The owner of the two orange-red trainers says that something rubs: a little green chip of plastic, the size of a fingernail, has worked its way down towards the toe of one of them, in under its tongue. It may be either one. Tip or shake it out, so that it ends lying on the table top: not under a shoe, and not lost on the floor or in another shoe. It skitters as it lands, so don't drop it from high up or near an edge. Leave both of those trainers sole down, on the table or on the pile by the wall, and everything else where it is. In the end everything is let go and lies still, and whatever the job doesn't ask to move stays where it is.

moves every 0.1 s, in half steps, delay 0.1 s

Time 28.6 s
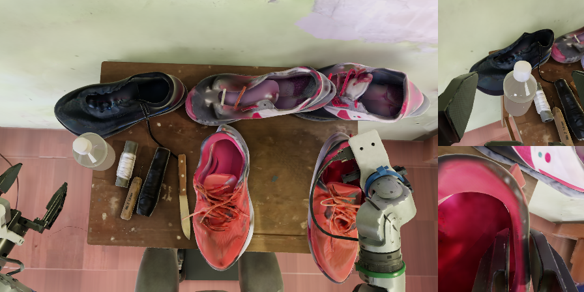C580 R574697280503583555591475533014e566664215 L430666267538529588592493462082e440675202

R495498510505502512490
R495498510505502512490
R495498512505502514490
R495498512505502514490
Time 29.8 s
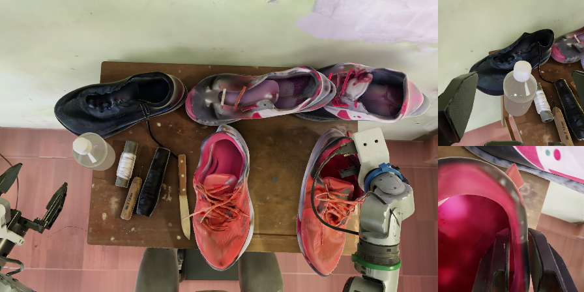C580 R572701282495583555596488527014e563666217 L430666267538529588592493462082e440675202

R497490508504498504490
R497490508
R496492506
R500494504
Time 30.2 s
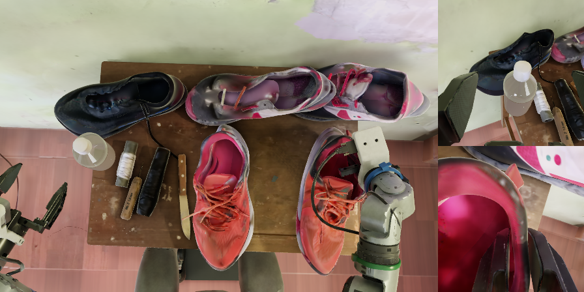C580 R571700282493582556596489527014e563666217 L430666267538529588592493462082e440675202

R502496502
hold
hold
hold
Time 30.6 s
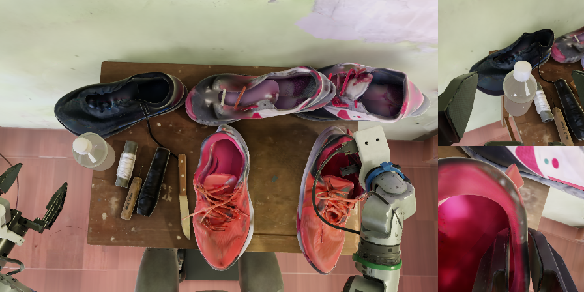C580 R572700283493582557596489527014e563666217 L430666267538529588592493462082e440675202

hold
R500504502498500496490
R500510502494500494490
R500514502491500493490
R502518500489502491490
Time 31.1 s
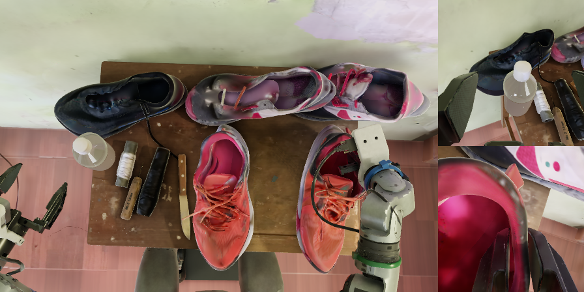C580 R571700283493583556595489528014e563666218 L430666267538529588592493462082e440675202

R504516500489502491490
R504514500489502491490
R504516498489502491490
R506516498491502491490
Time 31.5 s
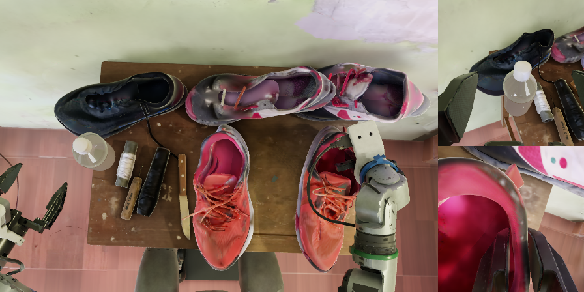C580 R571702284497586552595487528014e563665220 L430666267538529588592493462082e440675202

R506514498491502491490
R504512498494500494490
R502512498
R502514498
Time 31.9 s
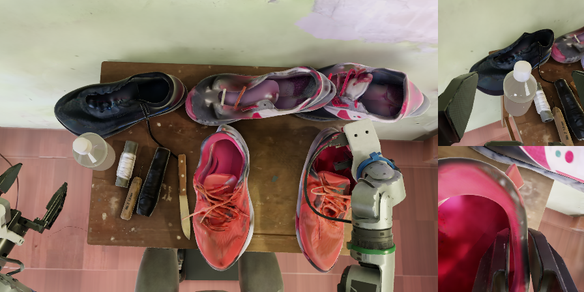C580 R571704284499588548595485528014e563665222 L430666267538529588592493462082e440675202

R500512500
R500512500
R500510498
R500508498
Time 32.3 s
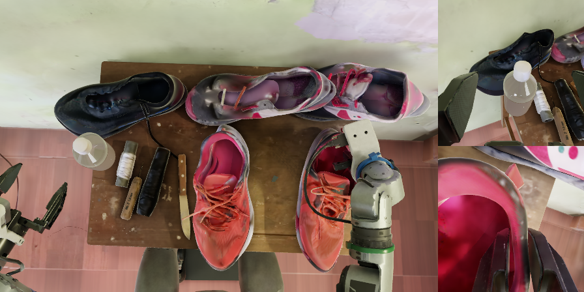C580 R572706284500588548595485528014e562665222 L430666267538529588592493462082e440675202

R500504498
R500504498
R500504498
R500504498
hold
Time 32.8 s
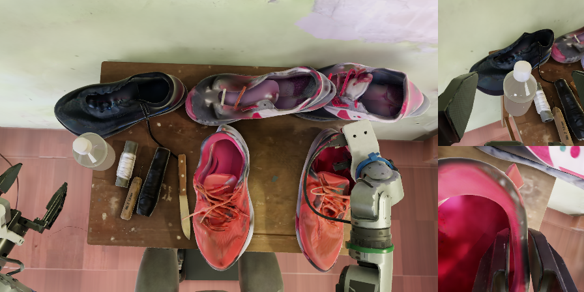C580 R572706284500588548595485528014e562665222 L430666267538529588592493462082e440675202

hold
R500502500500500498529
R500502500500500500529
R500500500500502498522
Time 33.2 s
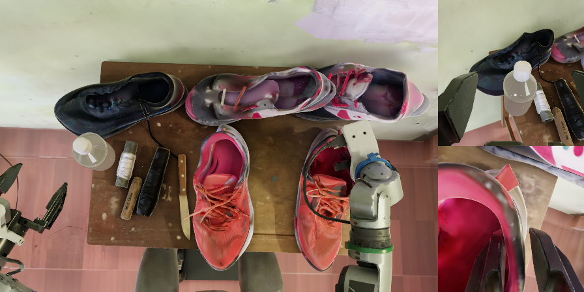C580 R571706284500588548594484529029e562665222 L430666267538529588592493462082e440675202

hold
hold
hold
hold
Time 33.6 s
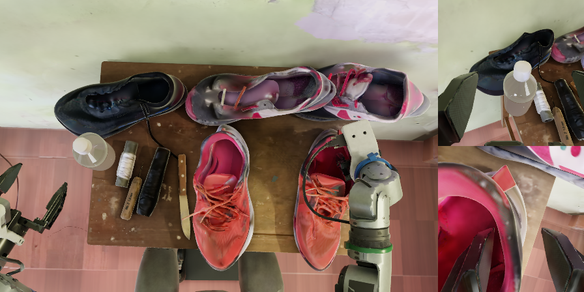C580 R572706284501588548595484528042e562665222 L430666267538529588592493462082e440675202

R500474496
R499448490
R499416484
R499402480
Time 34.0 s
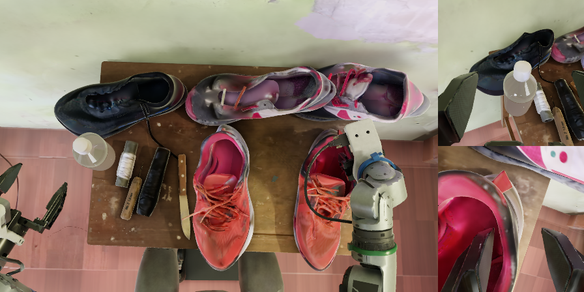C580 R572700283501588548594483528042e564663222 L430666267538529588592493462082e440675202

R496400468
R491404460
R492442470
R495476484
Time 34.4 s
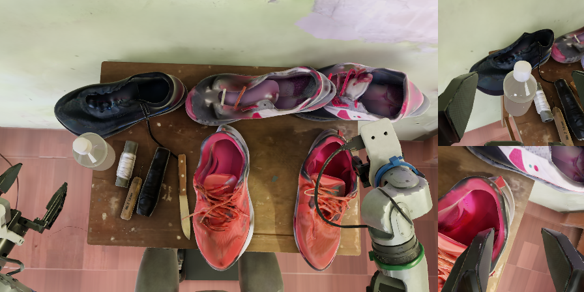C580 R572683278501588548594482530042e571655221 L430666267538529588592493462082e440675202

R502496496
R506498498
R506500498
R508500497e506494496
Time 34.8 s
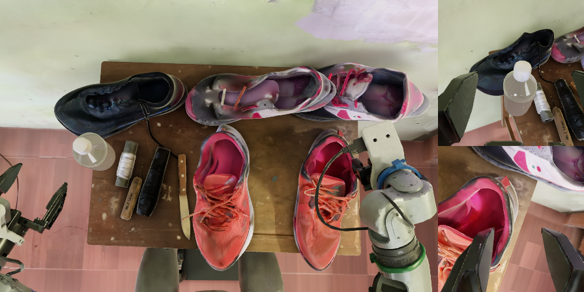C580 R571681277500588548594484530042e572654221 L430666267538529588592493462082e440675202

R504500500e506492496
Re506492496
Re506492496
Re506492496
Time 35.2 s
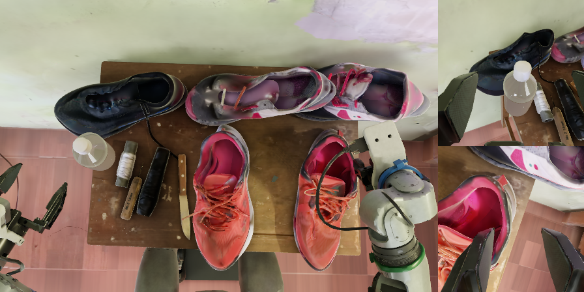C580 R571681277501588548594484529042e572654221 L430666267538529588592493462082e440675202

Re506492496
Re508492495
Re508490495
Re508490495
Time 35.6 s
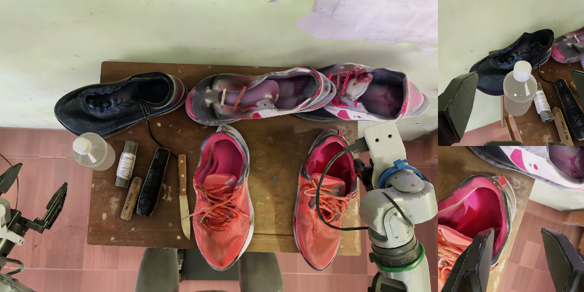C580 R572681277501588548594484528042e572655221 L430666267538529588592493462082e440675202

Re508490495
Re508490495
Re508490495
Re508490495
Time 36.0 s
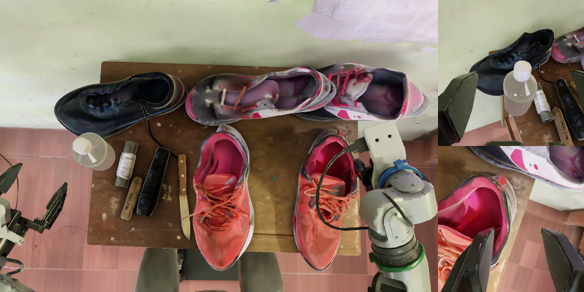C580 R572681277501588548594484528042e572655221 L430666267538529588592493462082e440675202

Re508490495
Re508490495
Re508490495
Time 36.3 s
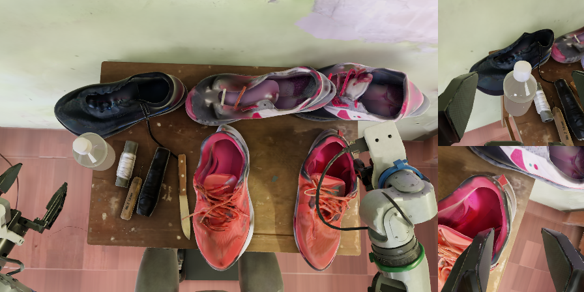C580 R572681277501588548594484528042e572655221 L430666267538529588592493462082e440675202

done
